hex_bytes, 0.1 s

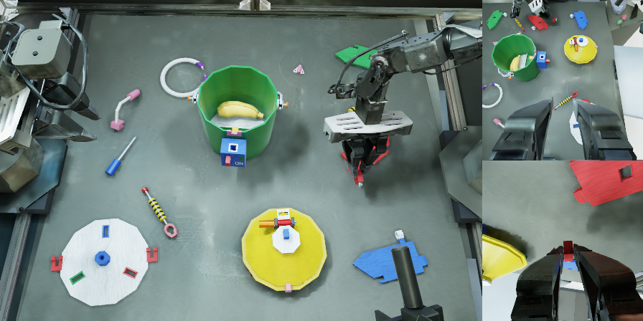R 210 773 355, -6 89 -44, 97 15 18, 9. L -206 529 312, 63 78 -2, -3 -1 -100, 25. Camera 836, -1 90 44, 100 1 0

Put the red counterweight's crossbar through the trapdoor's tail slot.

7E97C27F686A86275BFFF800800800800800800958
